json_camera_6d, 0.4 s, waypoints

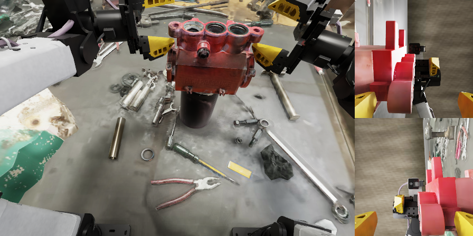R 179 -181 344, -78 -53 33, -2 56 83, 74. L -19 -197 351, 98 -14 13, 3 -56 -83, 76. Camera 546, 2 -54 -84
{"right": {"position": [0.179, -0.181, 0.344], "rotation": [0.624, -0.640, 0.448, -0.023, 0.558, 0.829], "gripper": 0.074}, "left": {"position": [-0.019, -0.197, 0.351], "rotation": [-0.188, -0.816, 0.547, 0.028, -0.561, -0.827], "gripper": 0.076}}

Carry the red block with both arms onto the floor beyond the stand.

{"right": {"position": [0.179, -0.182, 0.342], "rotation": [0.623, -0.641, 0.448, -0.024, 0.556, 0.831], "gripper": 0.070}, "left": {"position": [-0.019, -0.198, 0.352], "rotation": [-0.191, -0.817, 0.545, 0.027, -0.559, -0.829], "gripper": 0.073}}
